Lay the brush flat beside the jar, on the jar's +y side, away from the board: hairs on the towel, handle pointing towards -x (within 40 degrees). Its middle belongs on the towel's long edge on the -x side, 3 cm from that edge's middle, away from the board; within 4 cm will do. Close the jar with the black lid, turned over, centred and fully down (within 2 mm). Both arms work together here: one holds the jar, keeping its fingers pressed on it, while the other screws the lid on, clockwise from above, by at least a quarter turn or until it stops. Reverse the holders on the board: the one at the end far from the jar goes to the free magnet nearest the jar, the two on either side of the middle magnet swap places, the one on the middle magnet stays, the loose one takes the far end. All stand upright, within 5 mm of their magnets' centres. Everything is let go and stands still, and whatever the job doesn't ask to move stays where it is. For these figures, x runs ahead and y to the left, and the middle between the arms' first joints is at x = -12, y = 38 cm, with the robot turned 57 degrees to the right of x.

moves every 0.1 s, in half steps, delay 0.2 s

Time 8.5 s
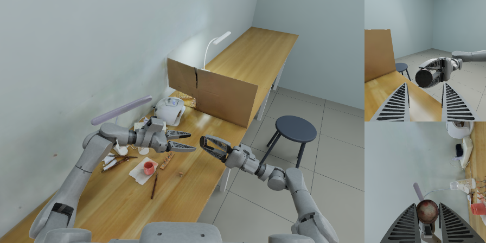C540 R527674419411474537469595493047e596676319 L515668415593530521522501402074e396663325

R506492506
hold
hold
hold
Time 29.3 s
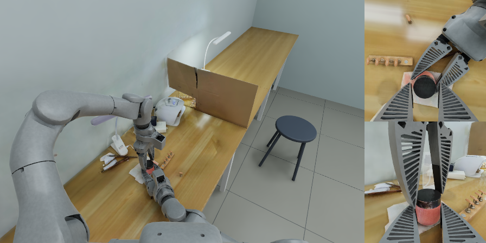C540 R463717418458528586590500544052e565697291 L464708415501600500459500409057e428577352

hold
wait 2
L500502500500500500486
L500502500500500500486
L500500500500500500494
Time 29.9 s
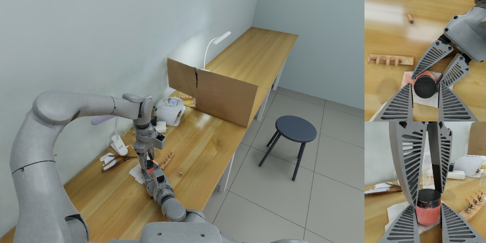C540 R463717418458528586590500544052e565697291 L464708415501600500460500408050e428577352

hold
hold
hold
L500500500500500500506
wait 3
L500500500500506500500
L500504500500510500500
L500506500500512500500
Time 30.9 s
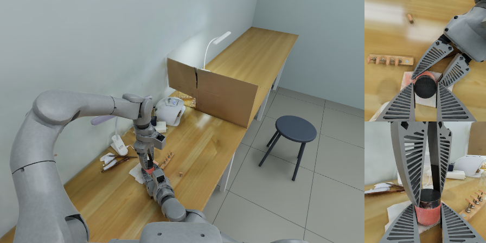C540 R463717418458528586590500544052e565697291 L464708415501600500459500409047e428577352

L498510499500514500500
L498508499500514500500
R497498501 L498504499500512500500
R497496501 L498502499500512500500
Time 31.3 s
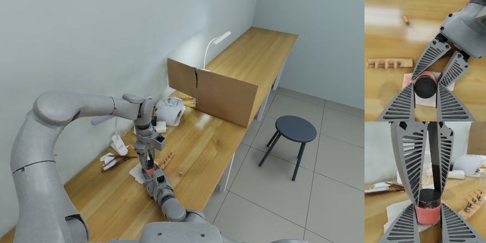C540 R463717418458528586590499544052e565697291 L464709415501600500451501413047e428577353

R496496499 L500500500500500500500
R497496501 L500500500500500500500
L500498500
hold
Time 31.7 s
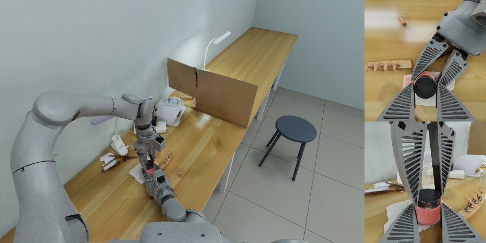C540 R463717418458528586590500544052e565697291 L464709415501600500449501414047e428577353

hold
hold
L500500500500502500516
L500500500500502500516
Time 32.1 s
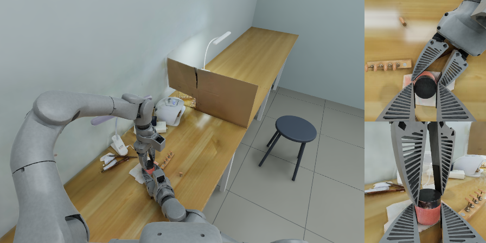C540 R463717418458528586590500544052e565697291 L464709415501600500448500414047e428577353

L500500500500502500511
hold
hold
hold
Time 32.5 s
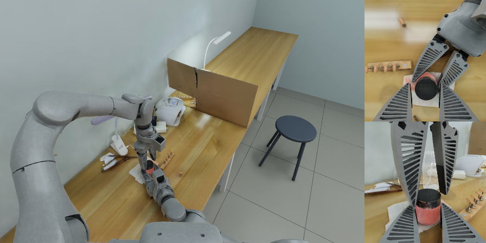C540 R463717418458528586590500544052e565697291 L465709415501600500448501415061e428577353

hold
R502500501500500500518
R500500500500500500518
R500500500500500500515
hold
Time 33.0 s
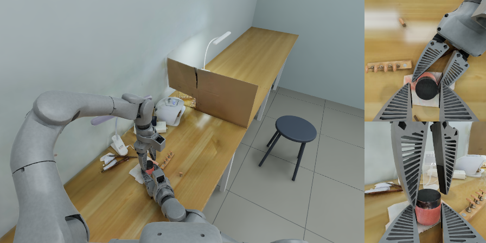C540 R463717418458528586590500544066e565697291 L464709415501600500448501415061e428577353

hold
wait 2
R510484480 L500480500
R521468461 L500462500
R537460436 L502448497500504500500
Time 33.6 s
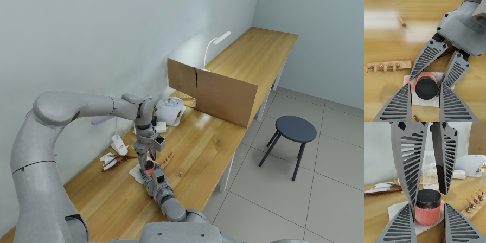C540 R463715417458527586590500544068e567697289 L464708415501600500447500415061e428576352

R551452421 L508446491501510498500
R583458435497494498500 L514462478504528501464
R610470455495488497500 L515476467506544502464
R630482473497484493500e638440456 L516492458504550501481
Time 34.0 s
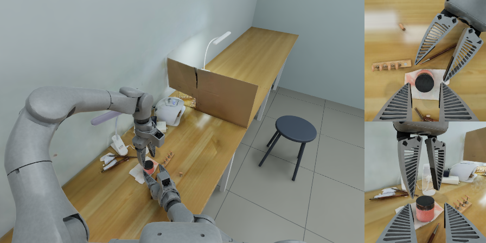C540 R473703405456527586589501545068e579693283 L464699413500600501440501420044e426572349

R634492478495482492500e644414455 L516500458504552501500
R635500476494480494500 L517508456505552503500e495480482
R636500479494480494500 L516512453505552503500e495482485
R626506479493482493500 L518516454504552501500
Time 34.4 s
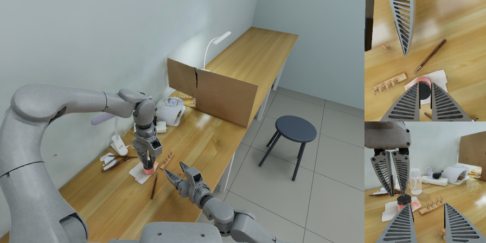C540 R500696404447528580584500555068e604678277 L467699406499600505415502447024e423568345

R616516475491484492500e560390444 L516520453504552501500
R598524473490486493500e514452431 L515522455503548502500
R595536471487488498500 L517522456503546502500
R581536479488492500500 L512520463502538501500
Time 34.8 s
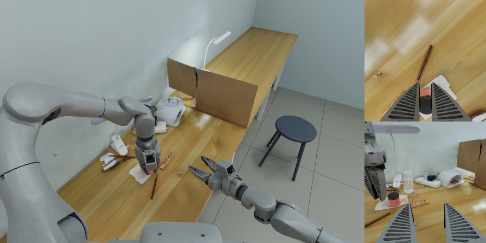C540 R523689403439530573576497565068e621657270 L469703397499600510402501482024e422567343

R566522486492496497500 L509516468502532501500
R545510493 L507512478502522501500
R530514494496498499500e492512487 L506508483500516500500e487508501
R520512494e491514492 L504504491500508500500e487508501
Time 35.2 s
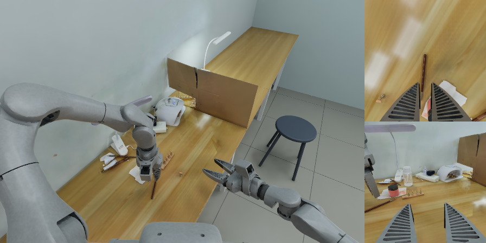C540 R536691401436533569573499568068e621656262 L471707392500599512400500505024e421567343

R519504503 L505502492
R515502503499500497500 L505500496
R516504501 L506500499
R511506498 L504500498
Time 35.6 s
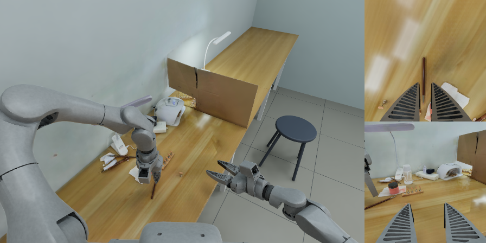C540 R538692400435533568572500569068e620657261 L471707391501599512400500508024e420567343

R507510497 L504500498
R504510498
R504510498
R504508498
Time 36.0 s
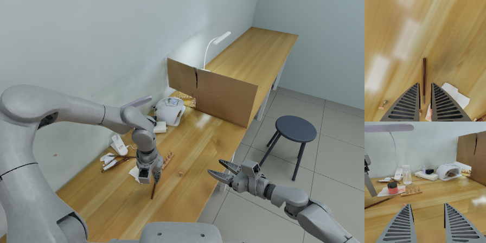C540 R539691401435534568572500569068e620657261 L471707391501599512400500508024e420567343

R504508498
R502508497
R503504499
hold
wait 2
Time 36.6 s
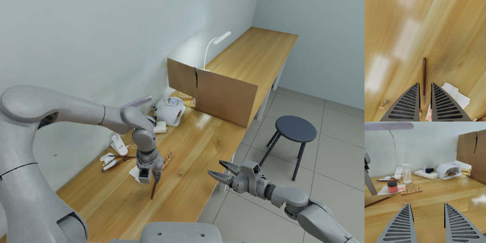C540 R540692400435534568572500569068e620657261 L471707391501599512400500508024e420568344

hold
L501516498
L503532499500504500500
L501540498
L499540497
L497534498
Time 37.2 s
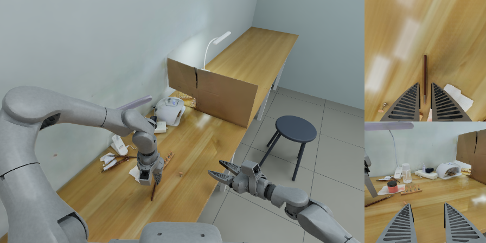C540 R540692400435534568572500569068e620657261 L472712391501599512401500510024e421570345

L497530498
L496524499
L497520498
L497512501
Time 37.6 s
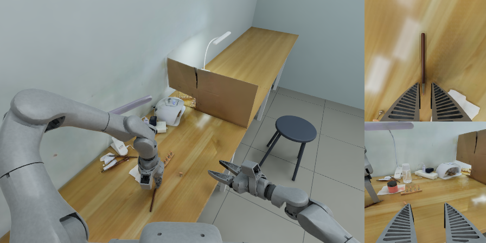C540 R540692400435534568572500569068e620657261 L472717390501599512401500510024e421572347

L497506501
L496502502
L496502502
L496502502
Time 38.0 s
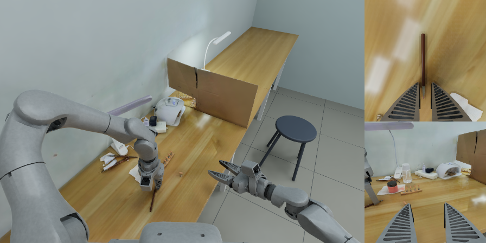C540 R540692400435534568572500569068e620657261 L472718390501599512401500510024e422573348

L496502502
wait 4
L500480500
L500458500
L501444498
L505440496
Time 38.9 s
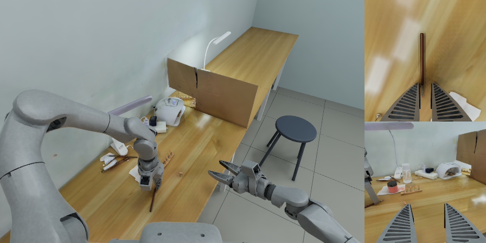C540 R540692400435534568572500569068e620657261 L471716390501599511400500510024e421571347

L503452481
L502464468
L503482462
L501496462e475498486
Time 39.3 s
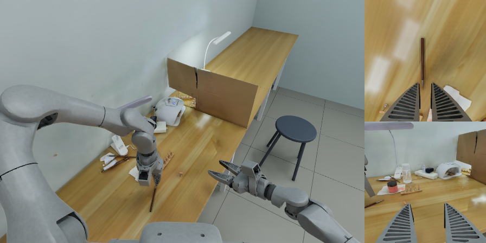C540 R540692400435534568572500569068e620657261 L472707387501599511401500511024e419567342

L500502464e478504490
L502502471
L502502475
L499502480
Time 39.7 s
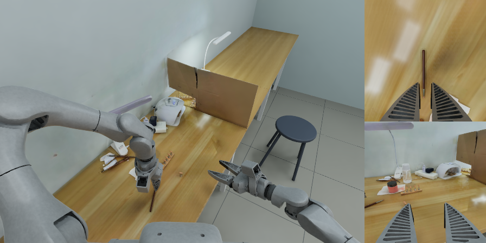C540 R540692400435534568572500569068e620657261 L472707380501599511401500510024e416566340

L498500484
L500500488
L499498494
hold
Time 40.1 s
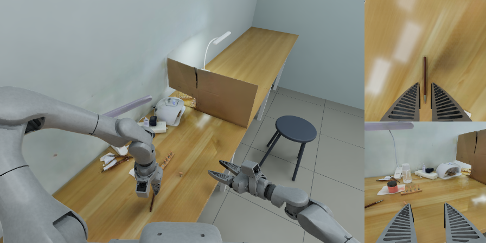C540 R540692400435534568572500569068e620657261 L472708376501599511401500510024e415566339

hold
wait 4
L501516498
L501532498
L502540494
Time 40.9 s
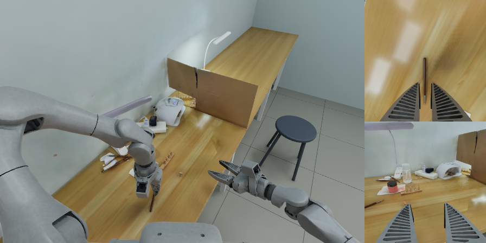C540 R540692400435534568572500569068e620657261 L472708377501599512401500510024e415566340

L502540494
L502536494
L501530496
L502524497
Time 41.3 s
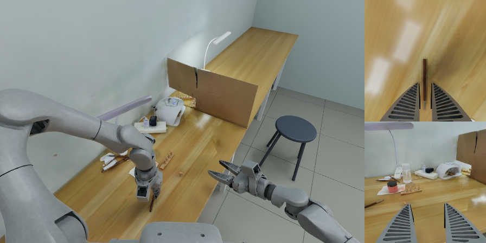C540 R540692400435534568572500569068e620657261 L472715376501599512401500510024e416569343

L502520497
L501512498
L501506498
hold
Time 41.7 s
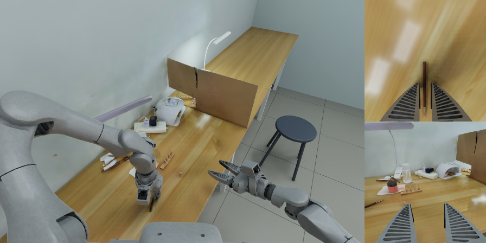C540 R540692400435534568572500569068e620657261 L471718376501599512401500510024e417571345

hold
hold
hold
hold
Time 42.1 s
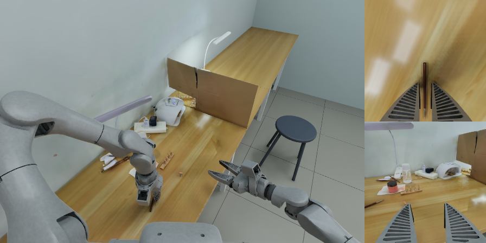C540 R540692400435534568572500569068e620657261 L472719376501599512401500510024e417572345

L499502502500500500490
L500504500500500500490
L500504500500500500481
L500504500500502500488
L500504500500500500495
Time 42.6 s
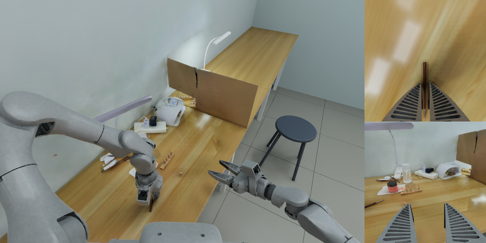C540 R540692400435534568572500569068e620657261 L472719376501599512401500510006e417572345

L500502500500500500495
L502482501500496500495
L502464504500492500495
L508462517501474498495
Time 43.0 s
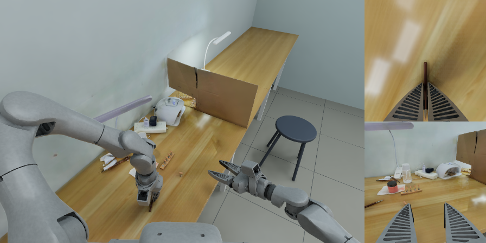C540 R540692400435534568572500569068e620657261 L471719376501599511400500509005e417571345

L511472524501458498495
L513486532502448501495
L511494531500446500495
L510500528500448500495e513522520
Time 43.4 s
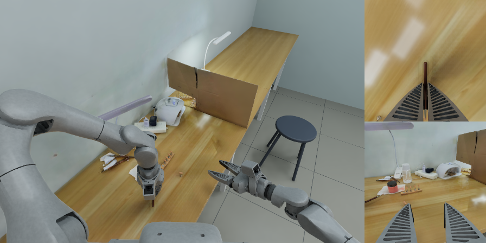C540 R540692400435534568572500569068e620657261 L473713380498599512401500483005e418570344

L510500528500448500495e515524521
L509504527499446502495
L506502530499446502495
L498500537500446500495
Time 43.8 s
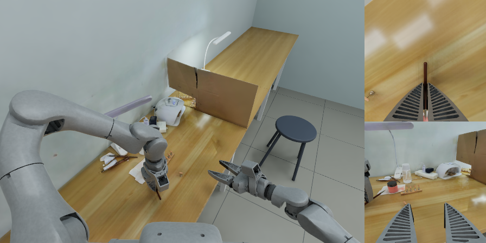C540 R540692400435534568572500569068e620657261 L475713386494599510415500447005e421573348

L489500543500446500495
L467500548500464500495
L449502548498484499495
L455516535
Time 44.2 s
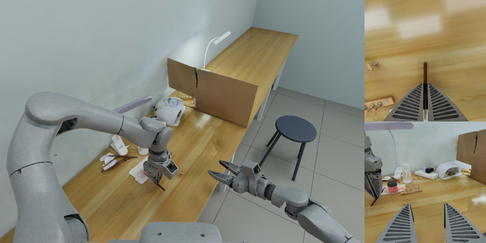C540 R540692400435534568572500569068e620657261 L473712395491599508437501422005e424577351

L473530523
L488532507
L498526499
L501514498
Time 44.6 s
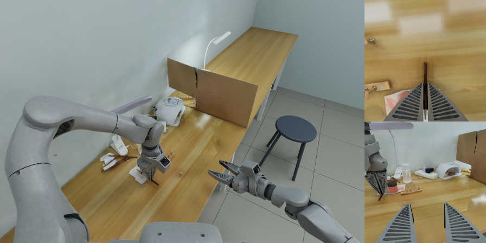C540 R540692400435534568572500569068e620657261 L466717400491599507439500421005e422579352

L501506498
hold
hold
hold
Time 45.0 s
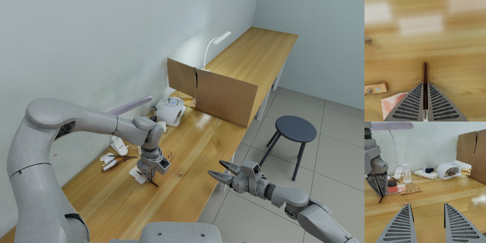C540 R540692400435534568572500569068e620657261 L466719400491599507439500421005e422581353

L501500498500500500517
L501500498500500500517
L501500498500500500515
hold
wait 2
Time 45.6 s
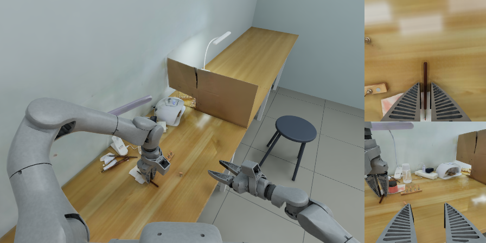C540 R540692400435534568572500569068e620657261 L466719400491599507439500421021e422580352

hold
L500474500
L500450500
L506436509502488497500
L510434514502478494500
L510448521504462491507
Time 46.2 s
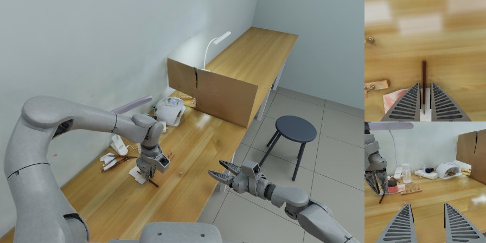C540 R540692400435534568572500569068e620657261 L466712400491599507441500419021e421578351

L511462527503452488507
L512476529504442486505
L515488531503436485500
L514496530503434485500
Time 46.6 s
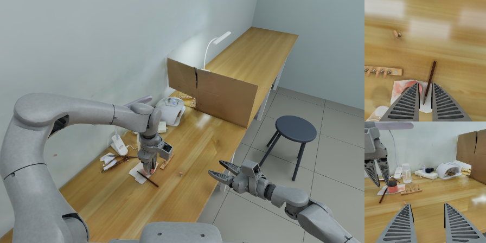C540 R540692400435534568572500569068e620657261 L470703404498600507470506405027e419577349

L512502529503434485500
L510506528503434485500
L509510527503434485500
L508516524500436486500
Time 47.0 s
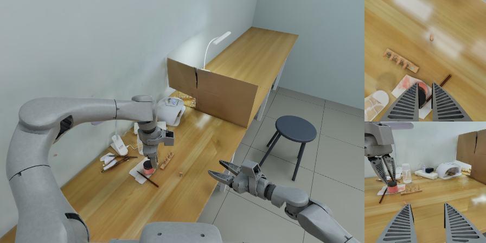C540 R540692400435534568572500569068e620657261 L475701411506599511517510402027e418583352

L505522522497438486500
L510516528500444488500
L516508537503444488500
L516510537503444488500e517488504
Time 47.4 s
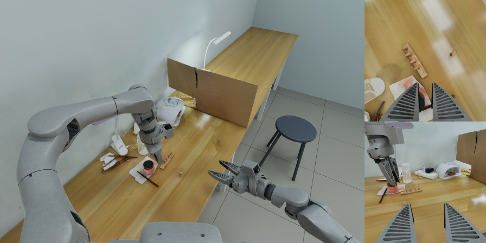C540 R540692400435534568572500569068e620657261 L478703416510598515555507417027e417591355

L517510544504444486500e519480500
L518492553508456488500
L516492541505466492500
L511498527503476495500
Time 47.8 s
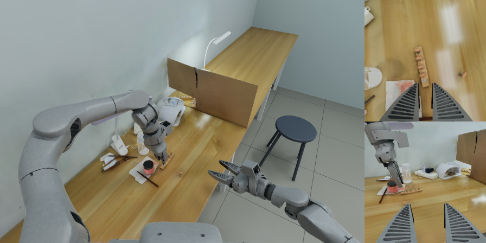C540 R540692400435534568572500569068e620657261 L481706422512597520581502441027e419591356

L507500522503482495500
L506498513502490497500
L500498507
hold
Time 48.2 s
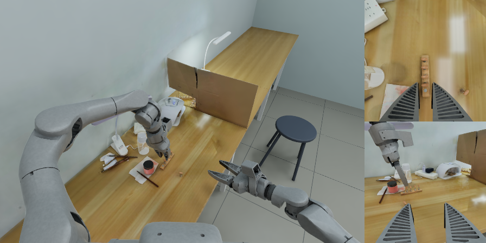C540 R540692400435534568572500569068e620657261 L483706425512597523588500452027e420591356

hold
L501512503
L502526504
L501532503
L500532500
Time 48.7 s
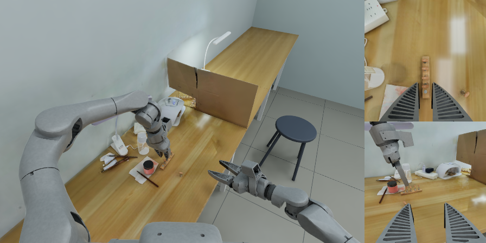C540 R540692400435534568572500569068e620657261 L483708426512596523588500452027e420592357

L500524500
L500518500
L502510501
L502506501
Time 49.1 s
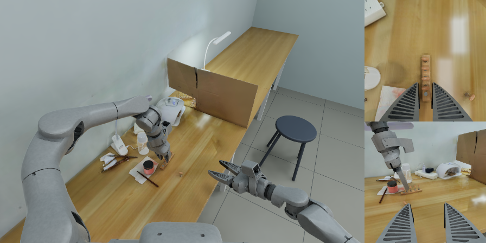C540 R540692400435534568572500569068e620657261 L483712426512597523588500452027e420594357

hold
hold
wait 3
L499500502500498500485
L500500500500498500485
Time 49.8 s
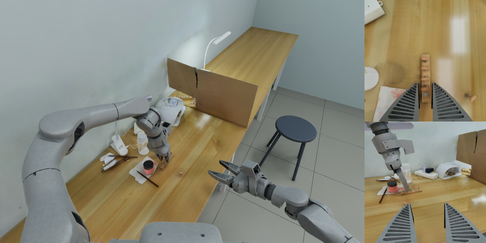C540 R540692400435534568572500569068e620657261 L483713426512597523588500452027e420595358

L501500498500500500492
hold
hold
hold
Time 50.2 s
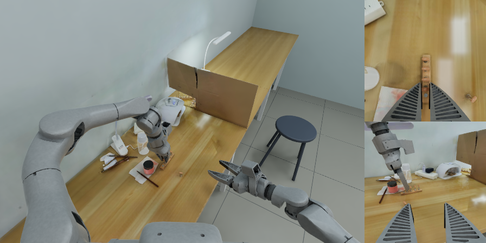C540 R540692400435534568572500569068e620657261 L483713426512596523588500453016e420594357

L498500499500500500507
hold
L496486495
L495472490
L489480483
L487498480
L490510486
L498512496
